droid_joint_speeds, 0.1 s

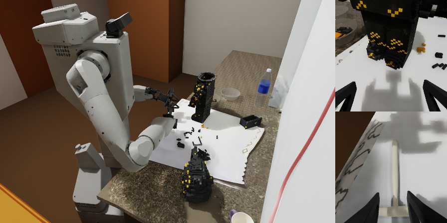R joints -45 -37 90 107 -38 -31 13, 366 118 50, 3 71 -70, 100 -6 -2, 37. L joints -37 5 7 -128 7 24 1, 407 282 121, 92 3 -38, 2 -100 -2, 89. Camera 450 -1053 964, -7 82 -56, 100 9 0

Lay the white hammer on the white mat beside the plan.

[0.01, 0.00, 0.00, 0.00, 0.01, 0.00, -0.01, 0.58, 0.00, 0.00, 0.00, 0.00, 0.00, 0.00, 0.00, 0.01]
